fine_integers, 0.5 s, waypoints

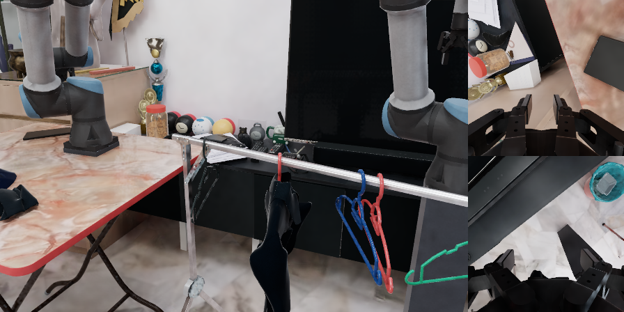R 330 -598 1052, -2 1 -100, -65 -76 0, 85. L 193 844 898, 59 1 -81, -74 42 -53, 29. Camera -1228 -404 1229, 89 32 -33, 34 -94 0
33040,-59764,105174,-29381,10959,371,8495,19311,84351,89841,-13947,21648,-4454,2878

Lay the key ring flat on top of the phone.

33038,-59763,105169,-29381,10959,373,8497,37289,74857,85271,-13861,22116,203,2907
